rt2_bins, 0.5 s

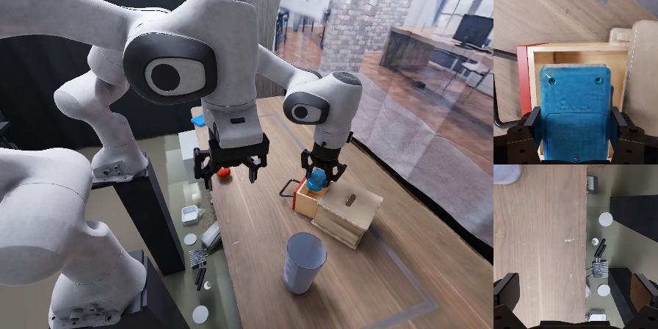R 325 -251 301, -3 1 -100, -100 3 3, 85. L 629 -162 133, 0 0 -100, 60 -80 0, 48. Camera 252 -593 658, 23 72 -66, 95 -30 0

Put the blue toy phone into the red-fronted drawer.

0 128 128 128 128 128 128 0 128 128 127 128 128 126 62
